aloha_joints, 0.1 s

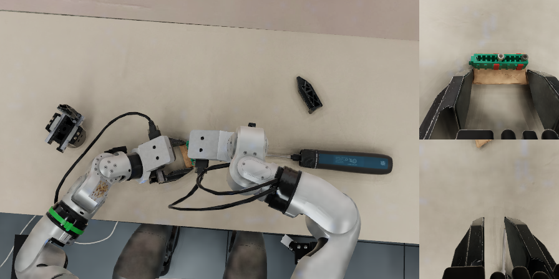R joints -81 -34 71 -4 4 72 73, 284 -40 54, 1 9 -100, 100 4 1, 18. L joints -18 42 -25 -9 -22 28 -41, 278 58 9, 36 -77 -53, -90 -43 2, 50. Camera 127 -15 1010, 19 3 -98, 15 -99 0
[-0.310, 0.725, -0.432, -0.158, -0.385, 0.485, -0.715, 0.62, -1.416, -0.586, 1.243, -0.078, 0.077, 1.255, 1.266, 0.22]

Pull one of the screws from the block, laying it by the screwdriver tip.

[-0.310, 0.725, -0.432, -0.158, -0.385, 0.485, -0.715, 0.09, -1.308, -0.564, 1.101, -0.106, 0.103, 1.238, 1.195, 0.21]
